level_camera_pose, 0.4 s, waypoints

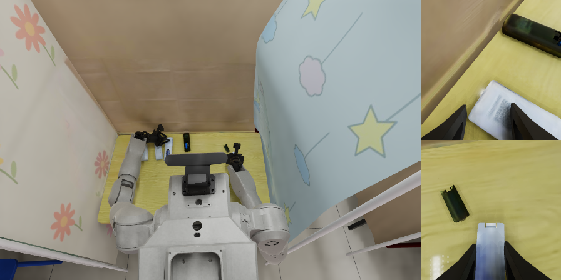R 118 1322 721, 5 69 72, 99 6 -13, 27. L -332 1350 875, 69 63 37, 53 -8 -85, 42. Camera 1372, -2 84 54, 100 3 0
R530831430505569572599506487027 L417837469569563537553492415042

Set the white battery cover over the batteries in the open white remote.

R494835437497568573599513492025 L417838468569563536552491415041
